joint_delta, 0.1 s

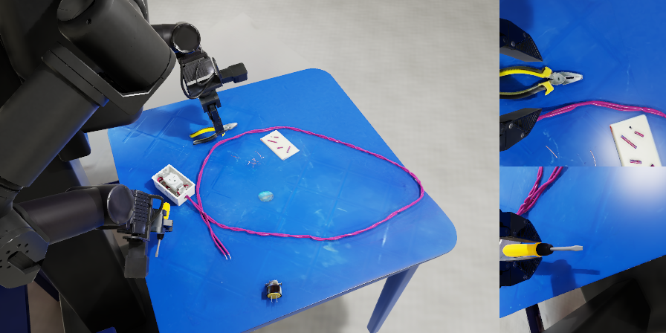R joints 57 -21 23 -115 -139 -20 -22, -10 -95 58, 19 40 -89, -91 41 -1, 21. L joints 14 13 -6 -107 39 74 34, 247 217 42, 16 5 -99, -2 -100 -5, 68. Camera -17 -745 1040, 23 59 -77, 93 -36 0

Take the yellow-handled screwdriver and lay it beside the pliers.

R505477508405545453435479 L528547463433548492529473
